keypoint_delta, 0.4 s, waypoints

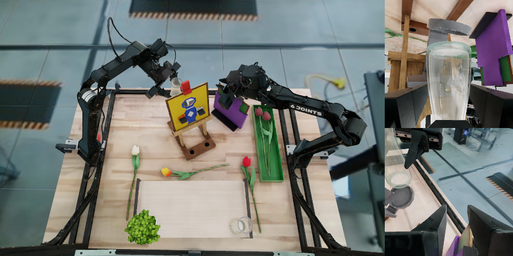R 113 789 568, -72 42 55, 54 -15 83, 23. L -70 824 544, 70 51 -50, 60 -3 80, 53. Camera 1040, 0 91 42, 100 0 0

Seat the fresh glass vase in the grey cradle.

R500500500498501496502499504 L525508477476521492500527531
